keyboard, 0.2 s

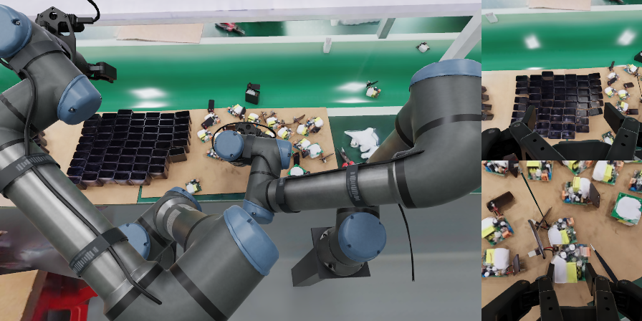R 9 922 486, 16 92 36, 91 0 -41, 41. L -378 565 529, -6 87 50, 100 4 4, 88. Camera 994, -1 89 46, 100 1 0

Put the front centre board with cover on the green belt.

R> d1 r8 x40
